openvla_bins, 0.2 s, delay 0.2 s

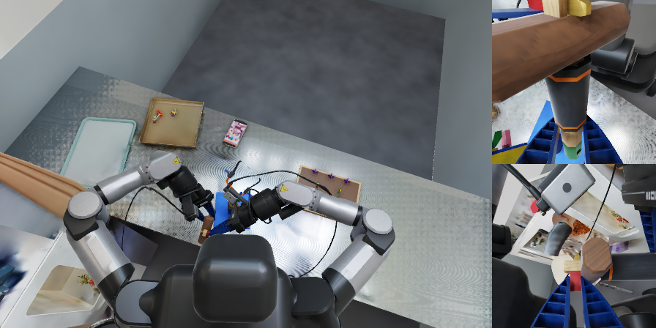R -109 228 898, -88 46 11, 1 -20 98, 11. L -134 202 1007, 46 77 44, -88 46 10, 24. Camera 1193, 2 -43 -90

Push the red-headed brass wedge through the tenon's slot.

129 128 129 128 128 128 66 128 127 129 128 128 127 0
